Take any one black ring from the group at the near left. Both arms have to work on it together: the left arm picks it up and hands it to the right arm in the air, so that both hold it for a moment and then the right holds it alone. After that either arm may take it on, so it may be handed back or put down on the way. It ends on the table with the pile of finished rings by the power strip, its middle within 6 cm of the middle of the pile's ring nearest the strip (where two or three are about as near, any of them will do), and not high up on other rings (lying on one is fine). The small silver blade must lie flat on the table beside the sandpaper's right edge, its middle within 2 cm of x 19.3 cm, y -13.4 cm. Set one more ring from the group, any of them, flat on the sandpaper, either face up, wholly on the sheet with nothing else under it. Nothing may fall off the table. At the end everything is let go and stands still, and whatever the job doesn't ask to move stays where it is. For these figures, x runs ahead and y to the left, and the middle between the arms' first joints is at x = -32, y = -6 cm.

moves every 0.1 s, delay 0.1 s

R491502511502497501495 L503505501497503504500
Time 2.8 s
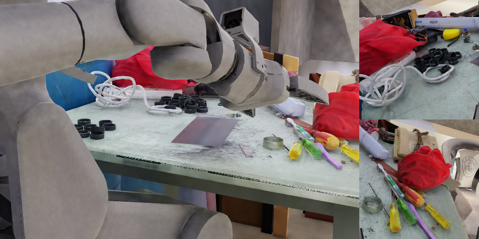C514 R549547466553541575585471456119e436504350 L442544543552539576572529437118e320478460

R482504523504493502495 L506510502494506508500
R476504530506491503488 L509511501493507509500
R476503531506491503492 L509511501493507509500e505516512
R479502528505492502500 L509508502494507508500e506517514
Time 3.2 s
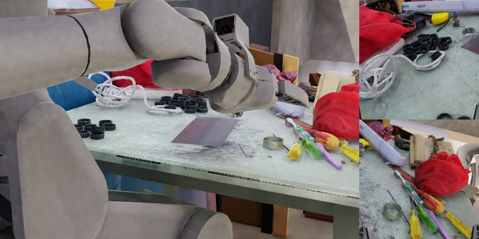C514 R541549474544539581589476462107e438506350 L443549544552551568564529429118e321479464

R479502528505491502491 L508506505494507507500
R477503530506491503491 L509508504494507508500
R479502529506491502500 L507509505495506509500
R478502529506491502492 L507506508495507509500e514492547
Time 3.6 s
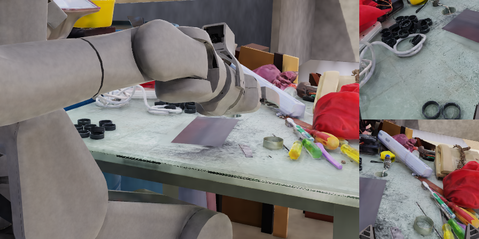C514 R532551484533535588594482472095e442511351 L446553544552564556553527420118e324483473

R477502530506491502492 L508506509495507509500e517480550
R478501529505492502500 L507508508495507509500
R479501529505492502491 L506508508495507509500
R477502530506491503491 L506509507494507510500
